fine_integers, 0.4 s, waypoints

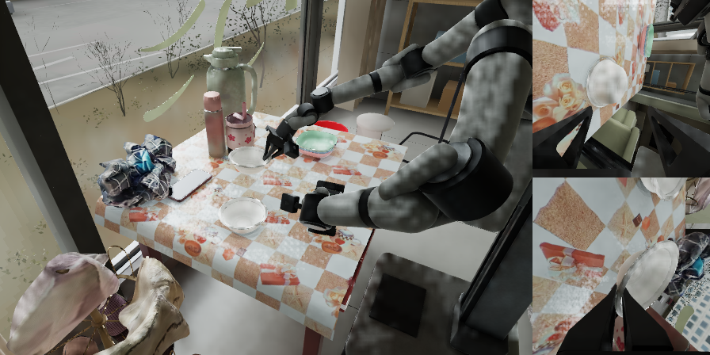R 589 13 84, 41 41 -82, 57 59 58, 7. L 327 141 91, 16 -86 -48, 9 -48 88, 85. Camera 130 821 673, 40 -71 -58, -87 -49 0
58852,1336,8371,10533,25827,8135,747,32674,14108,9069,20683,1914,1167,8457

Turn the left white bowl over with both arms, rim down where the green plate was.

55739,-1288,9829,14899,26669,8697,615,32739,14088,9229,20665,1892,1162,8528
